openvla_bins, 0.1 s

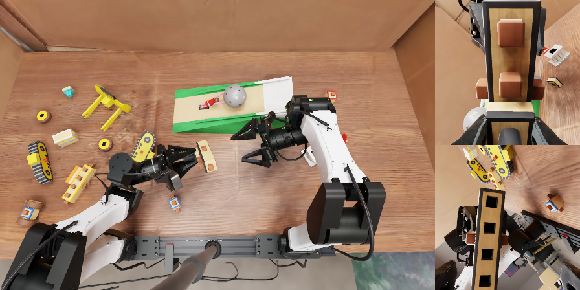R 63 10 673, -89 26 36, 43 73 53, 72. L -66 31 681, 95 -28 10, 21 87 46, 31. Camera 850, 0 -33 -95

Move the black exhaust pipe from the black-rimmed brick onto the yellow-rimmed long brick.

127 129 129 120 122 133 210 128 128 128 128 128 128 0
